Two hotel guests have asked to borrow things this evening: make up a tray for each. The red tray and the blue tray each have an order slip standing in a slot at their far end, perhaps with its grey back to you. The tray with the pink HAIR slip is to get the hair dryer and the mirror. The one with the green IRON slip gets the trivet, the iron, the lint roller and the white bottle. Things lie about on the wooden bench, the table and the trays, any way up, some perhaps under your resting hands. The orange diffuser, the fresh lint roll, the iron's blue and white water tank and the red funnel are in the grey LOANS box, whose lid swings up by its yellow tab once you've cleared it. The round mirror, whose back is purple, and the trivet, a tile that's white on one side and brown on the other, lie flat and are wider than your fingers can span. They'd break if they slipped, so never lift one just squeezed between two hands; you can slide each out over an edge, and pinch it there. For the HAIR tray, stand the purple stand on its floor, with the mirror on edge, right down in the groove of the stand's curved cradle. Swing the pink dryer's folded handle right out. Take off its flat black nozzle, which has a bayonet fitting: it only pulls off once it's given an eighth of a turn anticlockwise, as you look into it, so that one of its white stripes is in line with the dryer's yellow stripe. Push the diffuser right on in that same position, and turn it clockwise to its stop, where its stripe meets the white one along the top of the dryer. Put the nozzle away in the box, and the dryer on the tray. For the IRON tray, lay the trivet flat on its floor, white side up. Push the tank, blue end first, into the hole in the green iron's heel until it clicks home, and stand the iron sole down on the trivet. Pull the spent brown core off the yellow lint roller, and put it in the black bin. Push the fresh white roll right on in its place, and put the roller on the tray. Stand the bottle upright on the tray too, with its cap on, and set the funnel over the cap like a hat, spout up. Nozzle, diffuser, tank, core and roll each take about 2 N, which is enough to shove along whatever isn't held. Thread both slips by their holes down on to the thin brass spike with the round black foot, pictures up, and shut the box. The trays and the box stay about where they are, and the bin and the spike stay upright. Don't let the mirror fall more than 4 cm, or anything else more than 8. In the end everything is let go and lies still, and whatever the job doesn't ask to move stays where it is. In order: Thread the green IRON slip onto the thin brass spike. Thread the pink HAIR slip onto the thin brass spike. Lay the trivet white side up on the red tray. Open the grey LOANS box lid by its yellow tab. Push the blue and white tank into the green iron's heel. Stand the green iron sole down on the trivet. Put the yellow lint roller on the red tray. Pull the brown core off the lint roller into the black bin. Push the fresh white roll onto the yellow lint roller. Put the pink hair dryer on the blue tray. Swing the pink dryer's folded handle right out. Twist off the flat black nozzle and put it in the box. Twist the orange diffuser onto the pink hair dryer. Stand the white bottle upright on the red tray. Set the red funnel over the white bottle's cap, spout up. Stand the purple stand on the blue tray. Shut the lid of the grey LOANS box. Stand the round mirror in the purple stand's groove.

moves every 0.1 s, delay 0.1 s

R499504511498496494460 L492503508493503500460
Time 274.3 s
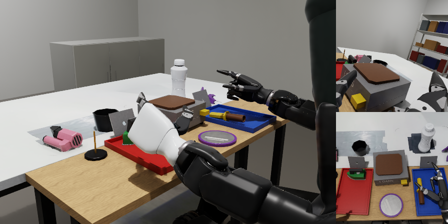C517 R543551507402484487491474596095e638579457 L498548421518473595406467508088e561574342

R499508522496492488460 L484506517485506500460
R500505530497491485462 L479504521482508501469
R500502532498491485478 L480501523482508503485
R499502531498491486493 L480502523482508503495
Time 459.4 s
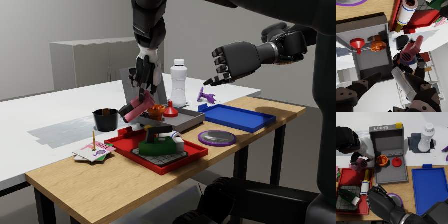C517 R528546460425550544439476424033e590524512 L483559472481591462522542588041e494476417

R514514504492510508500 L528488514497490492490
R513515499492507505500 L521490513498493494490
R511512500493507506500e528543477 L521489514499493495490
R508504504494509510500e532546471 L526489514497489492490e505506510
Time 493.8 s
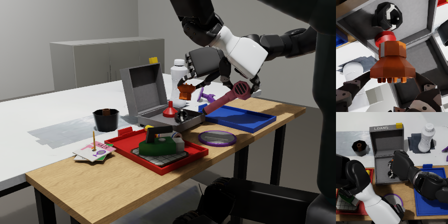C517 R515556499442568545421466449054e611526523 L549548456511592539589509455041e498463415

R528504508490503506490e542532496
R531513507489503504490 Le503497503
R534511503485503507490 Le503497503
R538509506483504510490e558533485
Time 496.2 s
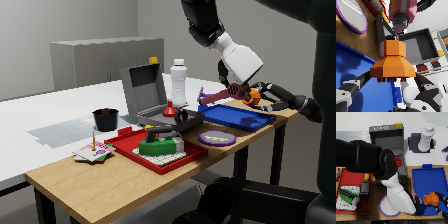C517 R567567499403521491477411540054e676560488 L550554478509588547571527436041e510469433

R499494501493501506490
R497493499492500506490
R497496498495500504490e495501503
R498497499e497499505
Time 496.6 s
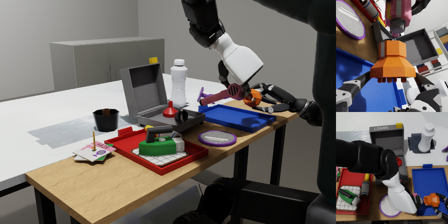C517 R567566499402515490482414548054e675560488 L550555478509587548571527435041e511469433

R498498502
R499497504
R500498504
R500498503
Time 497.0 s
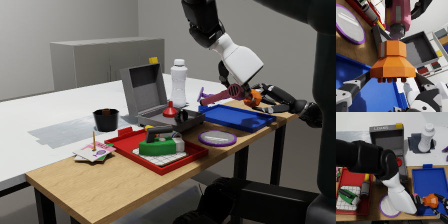C517 R567566497402513489483415549054e675560489 L550555478510587548571527435041e511469433

R500498502
R500499502
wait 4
R497498499
R494497497500501500490
R493496496500502501490
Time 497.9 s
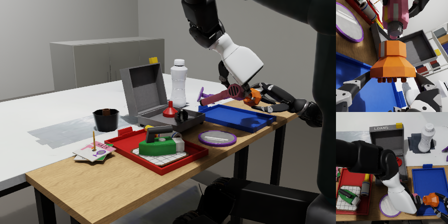C517 R566566499401514490483414549054e674560489 L550555478510587548571527435041e511469433

R493495494
R493496493e495502502
R493496492e495501502
R495497493
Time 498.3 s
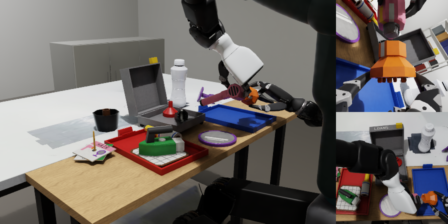C517 R564564498401513493485414549054e673561489 L550555478510587548571527435041e511469433

R498498496
R499499497
R499499497
R499500498
R499500498
R499500498
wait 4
R499501499
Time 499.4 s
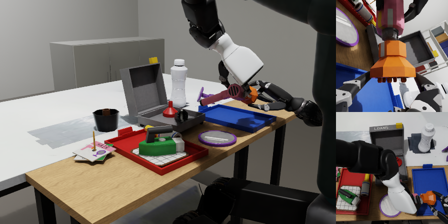C517 R563563497401512492485414549054e673561489 L550555478510587548571527435041e511469433

R498501497
R497500496
R496499495
R496498495
R496497494
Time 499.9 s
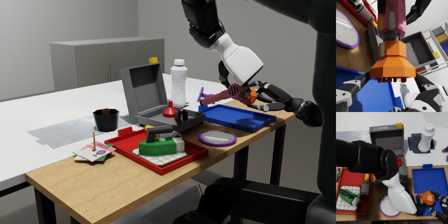C517 R562563495401513492485414549054e672562488 L550555478510587548571527435041e511469433

R496497494
R496498494
R496498494
R496497493
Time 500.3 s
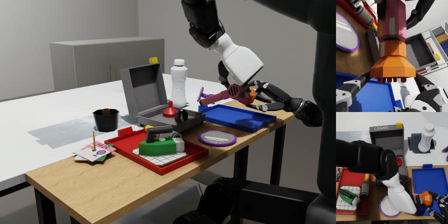C517 R561563494401513493485414549054e671563487 L550555478509587548571528435041e511469433

R496496493
R496496493
R496496493
R496496491
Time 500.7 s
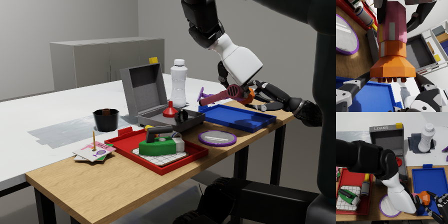C517 R560562492401513494485414549054e670564486 L549555478509587548571528435041e511469433

R500500500500500500490 L502499500
R500500500 L503499501
L503499501
L503499501
R500498496 L503499501
R500497494 L503499500
R500497495 L502499500
